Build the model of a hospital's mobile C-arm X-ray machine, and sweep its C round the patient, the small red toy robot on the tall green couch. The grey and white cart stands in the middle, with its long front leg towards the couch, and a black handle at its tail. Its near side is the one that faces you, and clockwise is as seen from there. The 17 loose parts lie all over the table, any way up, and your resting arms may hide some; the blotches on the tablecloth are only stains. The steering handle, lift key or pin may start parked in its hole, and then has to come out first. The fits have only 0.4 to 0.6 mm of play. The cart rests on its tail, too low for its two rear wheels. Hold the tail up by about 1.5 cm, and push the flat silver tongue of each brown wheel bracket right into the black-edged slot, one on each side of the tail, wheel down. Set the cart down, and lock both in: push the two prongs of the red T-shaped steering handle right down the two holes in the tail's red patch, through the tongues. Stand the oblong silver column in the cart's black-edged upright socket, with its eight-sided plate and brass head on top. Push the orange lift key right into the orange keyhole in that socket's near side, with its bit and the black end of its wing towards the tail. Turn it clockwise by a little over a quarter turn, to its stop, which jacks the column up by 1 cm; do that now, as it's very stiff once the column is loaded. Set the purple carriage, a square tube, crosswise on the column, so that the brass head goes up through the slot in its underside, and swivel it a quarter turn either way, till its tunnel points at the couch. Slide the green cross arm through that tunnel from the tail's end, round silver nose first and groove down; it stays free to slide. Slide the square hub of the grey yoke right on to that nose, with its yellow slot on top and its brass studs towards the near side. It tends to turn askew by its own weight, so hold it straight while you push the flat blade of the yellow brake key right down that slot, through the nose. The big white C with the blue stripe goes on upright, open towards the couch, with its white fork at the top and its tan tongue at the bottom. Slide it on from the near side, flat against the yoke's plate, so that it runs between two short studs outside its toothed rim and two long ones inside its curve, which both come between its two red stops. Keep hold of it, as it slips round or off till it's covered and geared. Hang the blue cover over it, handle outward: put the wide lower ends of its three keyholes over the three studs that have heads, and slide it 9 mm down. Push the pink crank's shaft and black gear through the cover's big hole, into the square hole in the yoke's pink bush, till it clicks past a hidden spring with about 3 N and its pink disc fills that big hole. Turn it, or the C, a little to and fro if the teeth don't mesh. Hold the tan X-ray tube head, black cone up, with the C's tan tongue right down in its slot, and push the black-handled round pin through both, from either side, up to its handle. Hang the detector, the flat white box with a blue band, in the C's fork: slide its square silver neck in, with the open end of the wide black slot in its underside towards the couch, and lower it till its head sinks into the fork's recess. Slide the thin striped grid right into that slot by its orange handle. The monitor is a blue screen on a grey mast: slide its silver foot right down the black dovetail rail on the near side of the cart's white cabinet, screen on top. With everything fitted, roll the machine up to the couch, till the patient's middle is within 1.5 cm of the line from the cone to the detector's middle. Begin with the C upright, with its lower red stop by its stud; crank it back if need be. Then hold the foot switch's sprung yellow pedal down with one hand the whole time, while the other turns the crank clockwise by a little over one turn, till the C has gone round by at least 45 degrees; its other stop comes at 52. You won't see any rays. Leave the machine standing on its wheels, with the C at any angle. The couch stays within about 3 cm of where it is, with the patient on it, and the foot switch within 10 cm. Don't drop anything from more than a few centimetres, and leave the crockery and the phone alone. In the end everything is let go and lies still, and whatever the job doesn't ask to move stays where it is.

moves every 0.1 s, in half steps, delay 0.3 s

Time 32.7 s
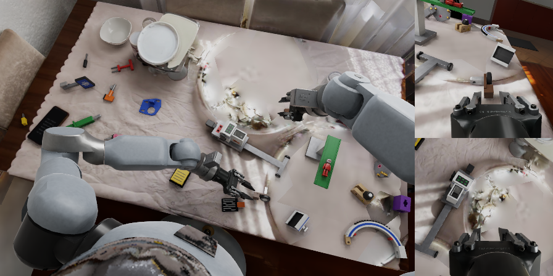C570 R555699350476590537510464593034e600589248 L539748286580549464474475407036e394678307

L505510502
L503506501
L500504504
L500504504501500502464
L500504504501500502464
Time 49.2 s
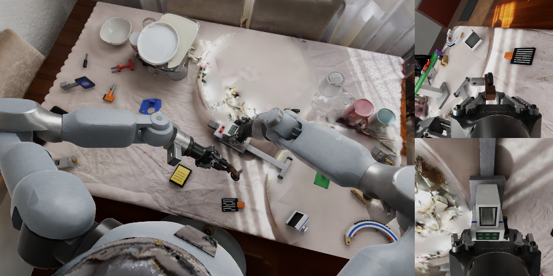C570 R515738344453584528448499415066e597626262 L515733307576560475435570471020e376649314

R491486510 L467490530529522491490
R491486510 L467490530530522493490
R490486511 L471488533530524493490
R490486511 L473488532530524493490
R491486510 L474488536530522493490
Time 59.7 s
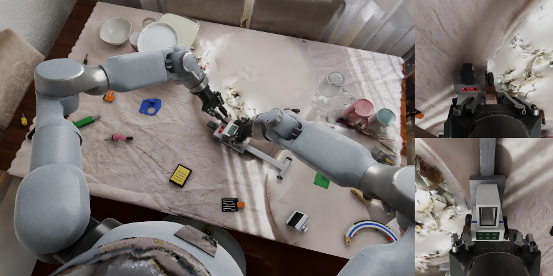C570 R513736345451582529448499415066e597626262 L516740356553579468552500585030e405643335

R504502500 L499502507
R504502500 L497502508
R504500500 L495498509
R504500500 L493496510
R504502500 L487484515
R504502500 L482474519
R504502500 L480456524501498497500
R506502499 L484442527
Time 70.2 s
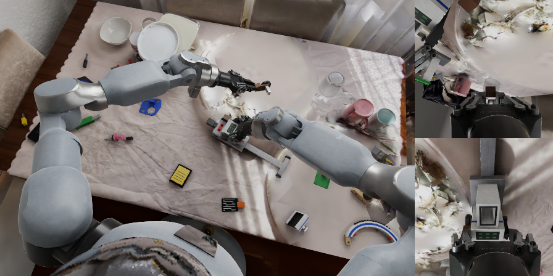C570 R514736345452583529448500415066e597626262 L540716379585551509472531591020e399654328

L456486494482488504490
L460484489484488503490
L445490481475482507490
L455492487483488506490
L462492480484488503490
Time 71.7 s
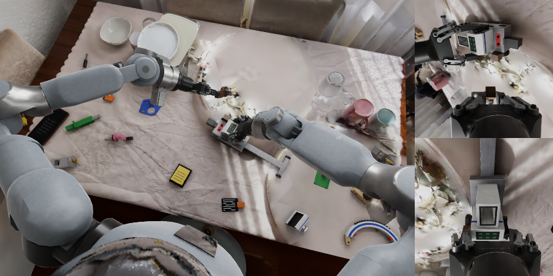C570 R514736345452583529448500415066e597626262 L505712368572569511435561545020e374638316

L472516462482488508490
L479516459483488506490
L475522448475480507490
L471530436469476509490
L480528436471476509490
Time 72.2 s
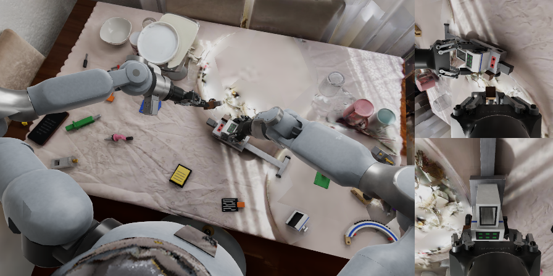C570 R514736345452583529448500415066e597626262 L496716359566575508426563524020e369634312

L487526442474476510490
L493526444473476508490
L500524450473476508490
L500524452472476510490
L507520457474474510490
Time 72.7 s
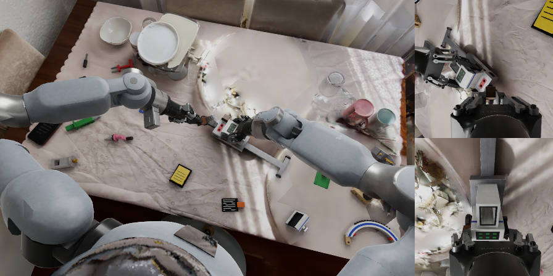C570 R514736345452583529448500415066e597626262 L491723344558581502420558487020e367633310

L508520464474474510490
L510520467474474510490
L510520474475472509490
L511520480476472511490
L512518482474474511490
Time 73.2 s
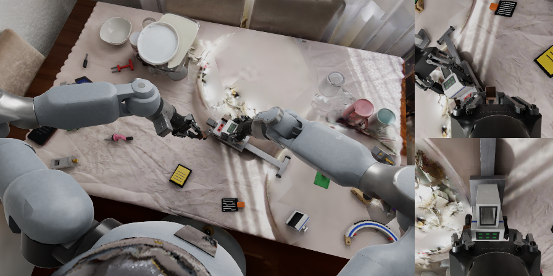C570 R514736345452583529448500415066e597626262 L491728335552586495421545458020e370637313

L513516485474474511490
L512518492476472511490
L512518492474472510490
L512520492474474510490
L506514499485484507490e517526503
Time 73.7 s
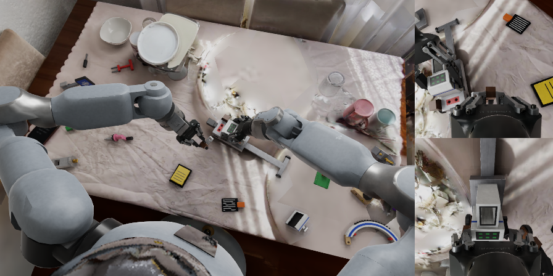C570 R514736345452583529448500415066e597626262 L494734329544588486434522428020e376644317

L509510505489488505490e514522502
L510510507489488505490
L510508507493492503490
L508504512496494502490
L510502513
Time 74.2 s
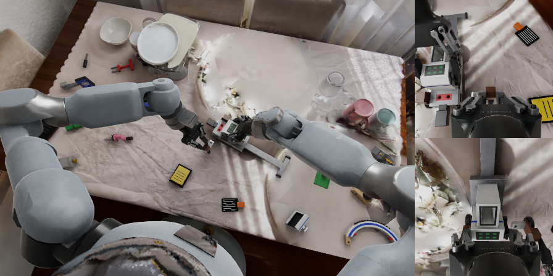C570 R514736345452583529448500415066e597626262 L496737327542588479444507417020e381649319

L509502516497498499490
L508500512
L506500513
L505498506
L502498505
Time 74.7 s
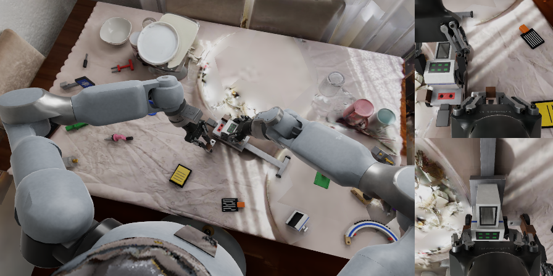C570 R514736345452583529448500415066e597626262 L498738330542588477447503415020e384651320

hold
hold
hold
hold
hold
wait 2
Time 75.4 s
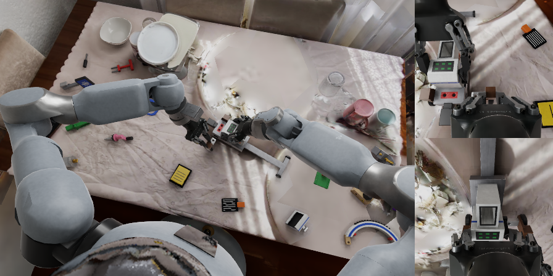C570 R514736345452583529448500415066e597626262 L499738331542588477447503415020e384651320

L501500502
L502502505
L503502507
L502502510
L502502510
L505502511
L503502507
L502502505
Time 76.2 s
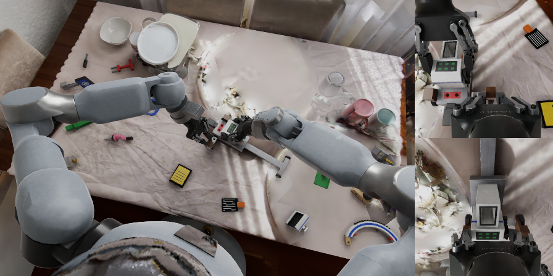C570 R514736345452583529448500415066e597626262 L500738332542588477447503415020e385652321

L502502505
L502502505
L504502509
L505500511499500503490
L508500512
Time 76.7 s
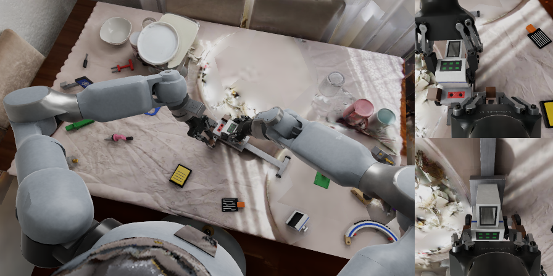C570 R514736345452583529448500415066e597626262 L501738334542588477447503415020e387652322

L508500514498498501490
L504500509
L504500509
L507500510
L505500511
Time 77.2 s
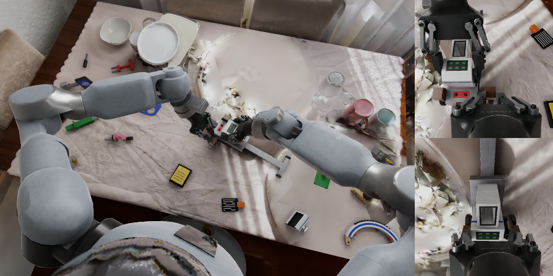C570 R514736345452583529448500415066e597626262 L502738337541588476448501415020e390653323

L506500513499500503490e512492512
L507500515e515492513
L505500511
L504500509
L504500509
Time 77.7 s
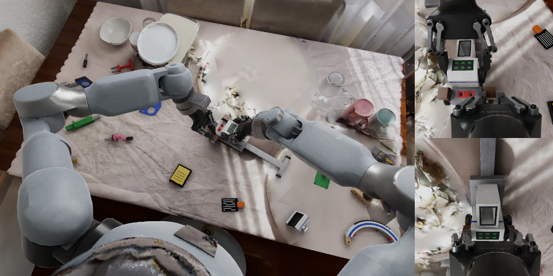C570 R514736345452583529448500415066e597626262 L504738339540588475448500415020e392653325

L504500509
L503500507
L502500505
L502500504
L502500504
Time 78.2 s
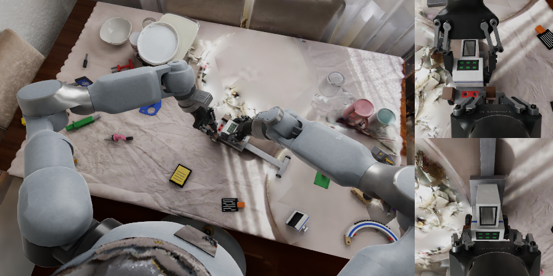C570 R514736346452583529448500415066e597626262 L505738340540588475448499415020e394652326

L502500504
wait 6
L499500503500500500516
L499500503500500500516
L499500503500500500513
L498502496
L498502495
L497502493
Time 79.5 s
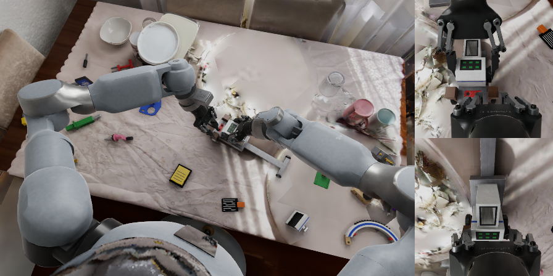C570 R514736345452583529448500415066e597626262 L505738342540588476448500415032e394652326

L497502493
L495498494
L494494496
L488482499
L483470501
R499502503 L482464504
L483468501
R500504500 L486476498
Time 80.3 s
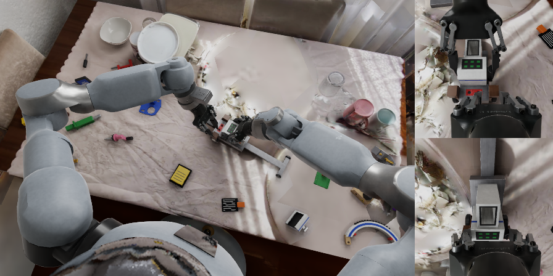C570 R514736345452583529448500415066e597626262 L504735343540588476448501415034e393651326

R500504500499500498490 L489484494
R501506502 L490486493
R501506502 L490486493
R503506501 L491488495
R503508501497500499490 L494494492
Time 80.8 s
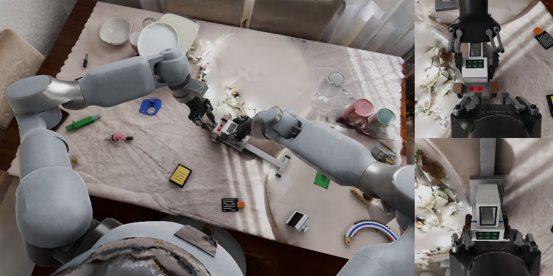C570 R513736346452583529448500414066e596626262 L501729345541588476448501415034e390648326

R501512502 L496498491
R503512501498502496490e498516501 L495500489
R503512501e499518498 L496500491
R501510502 L496502491e496488502
R503510501 L496502491e497486503
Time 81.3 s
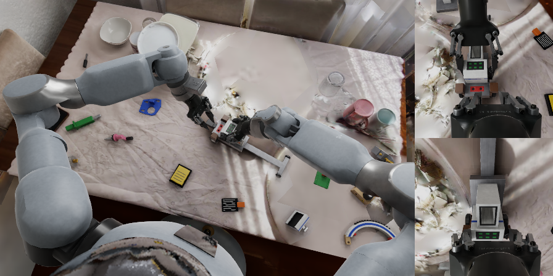C570 R513738346453584527449499414066e595627263 L500727345541588476448501415034e390647326

R504510498 L494504492
R505510498 L496502491
R505510498 L496502491
R505510498 L496502491
R505510498 L496502491
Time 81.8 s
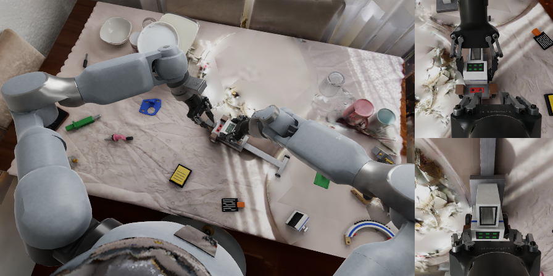C570 R512738346453584528448499414066e595628263 L500727345541588476448501415034e390645326

R505510498 L496502491
R507508497 L497502493
R507508497 L498502495
R507508497 L498502496
R507508497
R507508497
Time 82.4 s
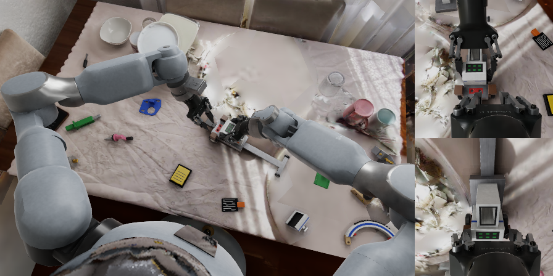C570 R512738346453584528448499415066e595629263 L500727345540588475448500415034e390645326

R507508497
R507508497
R507508497498500496516
R507508497498500496516
R507508497498500496514
R506508495497500499505
R505506496
R504506494
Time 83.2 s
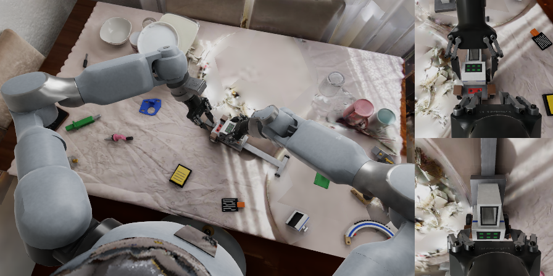C570 R512738347453584528448500415080e595629263 L500727344540588475448500415034e390645326

R503508492
R505504491 L495498502501496497500
R507500490 L490496507501492497500
R515486485 L480490520503482497500
R520474482 L475484527506474493500
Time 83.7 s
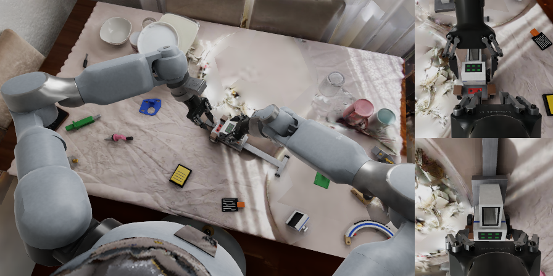C570 R513738347453584528448499415081e596628263 L500727344541588475448500414034e387645325

R527456481498498496500 L462482532508468492500
R527442481 L459482531507464490500
R518430492501492497500 L463484530507468490500
R508430499500488496500 L466490526506472493500
R503440503502488495500 L475492522505476496500
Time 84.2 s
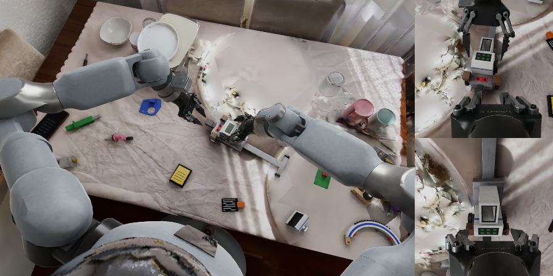C570 R517729344454584527449500414081e598622260 L492724351551586491472506404034e377641318

R495442509501486493500 L474496520505478496500
R488442512501482493500 L477496521504478494500
R486434522503480492500 L471498524504476494500
R496458515502488495500 L482498514505486496500
R494460516503488492500 L482498513505486496500
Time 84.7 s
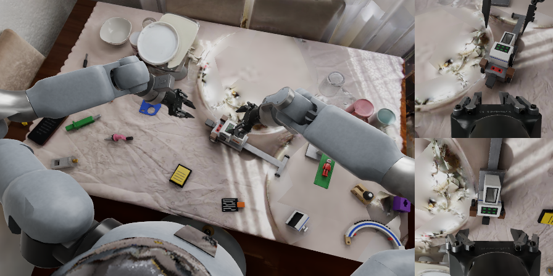C570 R516712346453585523460503408081e598611260 L484723358555583506495511401034e367634310

R489454516502480490500 L478496521504480494500
R483436525504476489500 L470500526505476496500
R494462520502488495500 L485498515503486497500
R492464521504486494500e481488515 L479500516504480494500
R487458521502478490500e469486523 L464500532508468492500
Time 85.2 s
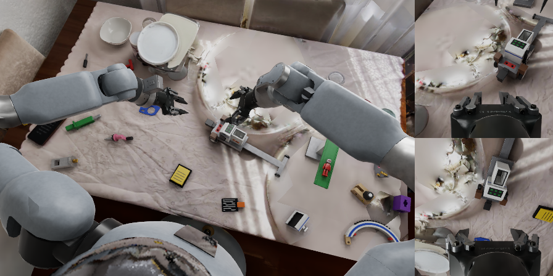C570 R511699351455587518477508403081e592602265 L478722363557580520514514402034e362628305

R482460523503482492500 L451506533506464493500
R493476518502490495500 L457504532507464490500
R504496505 L456506533508464492500
R507502501 L455508531506464493500
R507506497e508516499 L456508533507464490500
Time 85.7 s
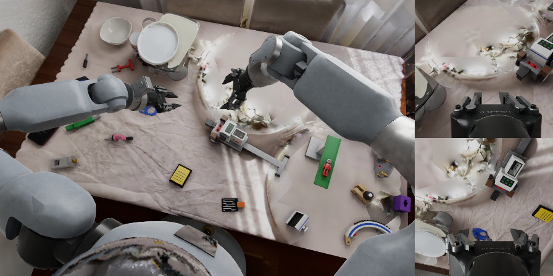C570 R507689356456589515491512401081e586598269 L469722371554574539541517410034e359622301

R507506497e508518499 L456508533507464490500
R502506495 L455512531505462491495
R505508496 L456510533507462490495
R506508495 L457512532507464490494
R506508495 L456512533505464491500
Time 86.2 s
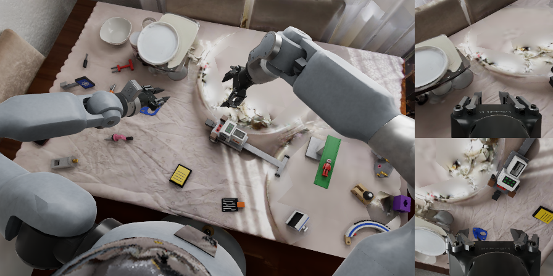C570 R508688357457589515492512401081e585599269 L456724380543567560571517431033e358620300

R506508495 L455512536506464493500
R506508495e508520499 L453514536508462492500
R506508495e510522498 L453518536507462490500
R500504496 L453518536507462490500
R501504497 L449516538508462492500
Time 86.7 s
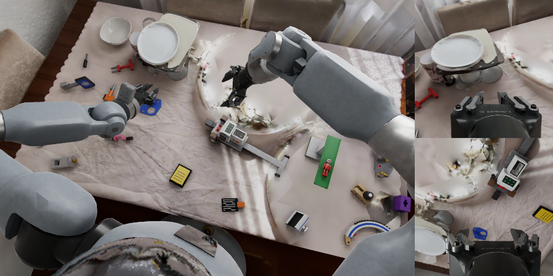C570 R508689357457589515492512401081e585599269 L446726388527561575589514457028e360624301

R503504497 L453518536505464491500
R503504497 L451520537507462490500
R503504497 L451520542508462492500
R503504497e506514499 L455526536506466493500
R503504497e506518499 L460522533506470493500
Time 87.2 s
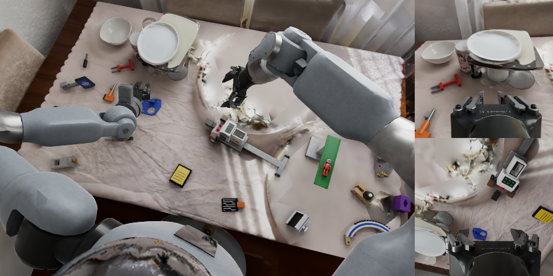C570 R508689356457589514492512401081e587602269 L433731398502555584600506494028e364634305

R500504496 L467518528506474495500
R501504497 L480510518504486498500e508528499
R501504497 L484508514501490497500e505524496
L482508514503488497500
L484510514503486497500
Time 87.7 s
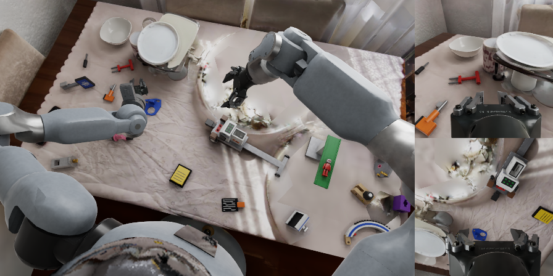C570 R508689356457589514492512401081e587604269 L425737404486552584599500517028e368644308

L485508511502488499500
L486504513502490499500
Re504514500 L490502511504494498500
Re504516500 L490502511504494498500
L489506509501492497500
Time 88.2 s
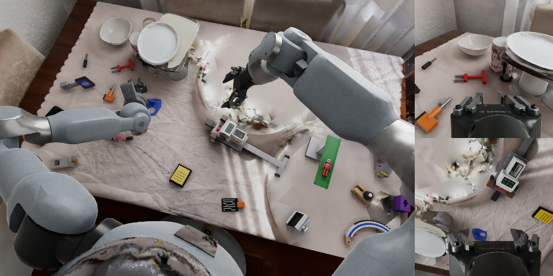C570 R508689356457589514491512401081e587604269 L422739406479551583597498526028e370649307

L491504509501492497500
L494498507
L498498505
L500496504
L500496504
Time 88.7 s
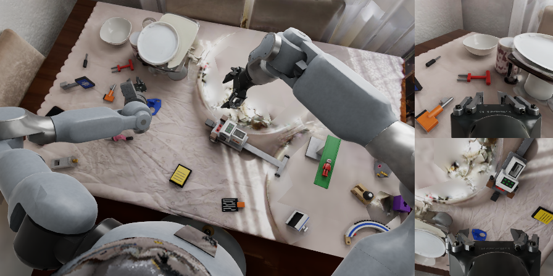C570 R508689356457589514491511401081e588606269 L420740407476551583595496530028e371651308

L500496504
L500496504
L500496504
L499498503
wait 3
R499498503504500498500
R498498505507500497500
R497494512516498493500
R495492518524498489500
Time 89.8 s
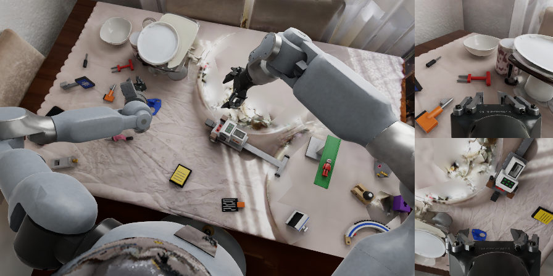C570 R508689356458589514491512401081e588606269 L420740408475550583595496531028e371651308

R489492520531498486500
R487494521535496485500
R486498517531496486500
R490502513526496489500
R493504510520498491500
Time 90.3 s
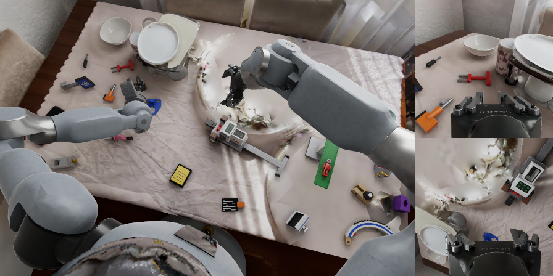C570 R507689361465588532494532405081e590605267 L420740408475550583595496531028e371651308

R497504503511498495500
R495506504510498493500
R497506512516500493500
R492508508516498493500
R492510501510498493500e491488504
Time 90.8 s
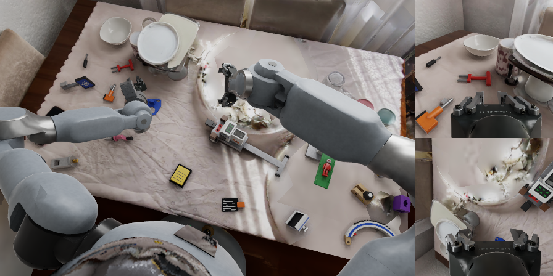C570 R506688365473582549499551414081e590605267 L420740408475550583595496531028e371651308

R495506502508498494500e489482505
R499502503505498498500
hold
hold
hold
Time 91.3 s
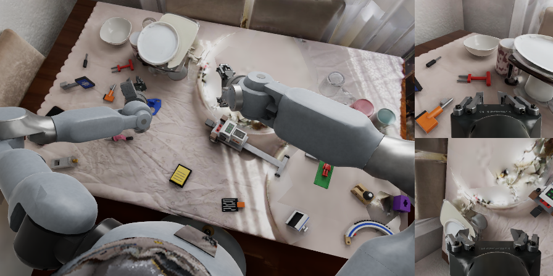C570 R504689367475578557503559420081e589604268 L420740408475550583595496531028e371651308

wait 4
L498502505
L498506510
L498508514
L498508514
L495506513
L495506513
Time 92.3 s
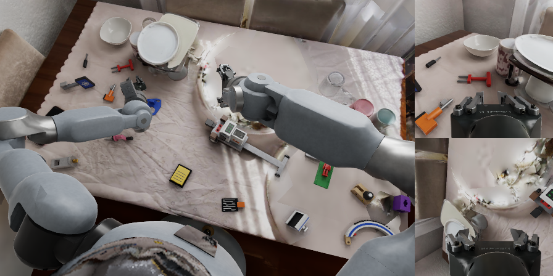C570 R505690367475578557502560420081e589604267 L419741409475550583595496531028e372652308

L497508512
L497508512
L497508512499500503500
L495508513
L496506511
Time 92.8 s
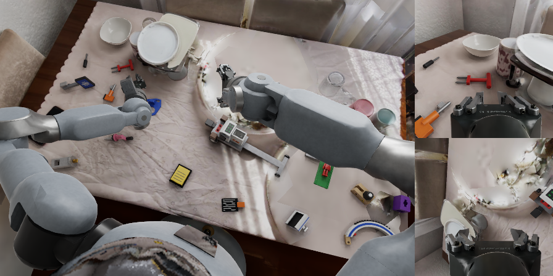C570 R505690367475578557502560420081e589604267 L418743412475550583595496531028e373653308

L496506511
L499508512
L497508512
L495508513
L495508513
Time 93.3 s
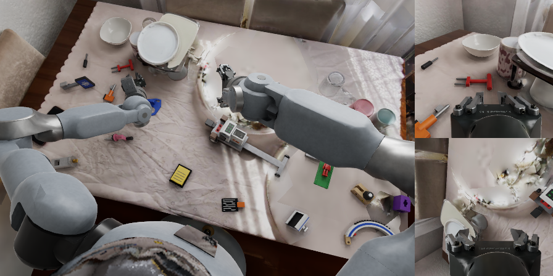C570 R505690367475578557502560420081e589604267 L417744415475550583595497531028e374654309

L497508512
L497508512
L497506512
L496506511
L497506512
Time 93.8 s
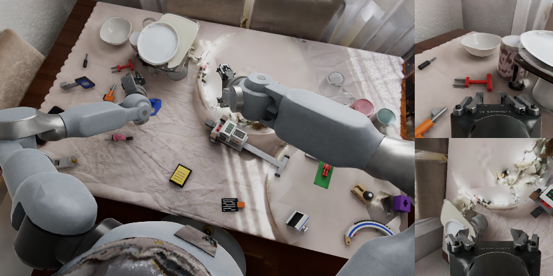C570 R505690367475578557502560420081e589604267 L416746418475550583595497531028e376656309

L497508512
L497508512
L495508513
L497508512498502501500
L495508513
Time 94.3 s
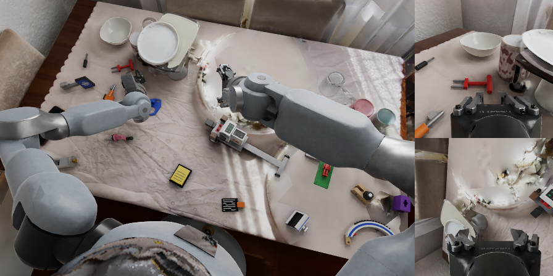C570 R505690367475578557502560420081e589604267 L415748421475550583595497531028e377657310

L495508513
L497508512
L497508512
L498506510
L497506508
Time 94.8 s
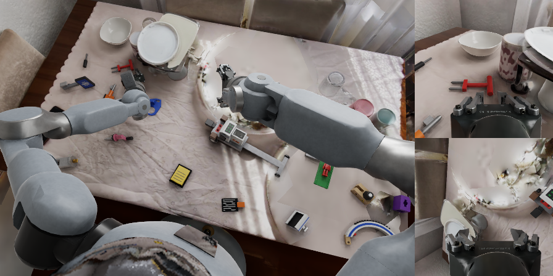C570 R505690367475578557503560420081e589604267 L414750424475550583595498530028e378658311

L498506510
L499504507
hold
L501500502499500498472
L501500502499500498472
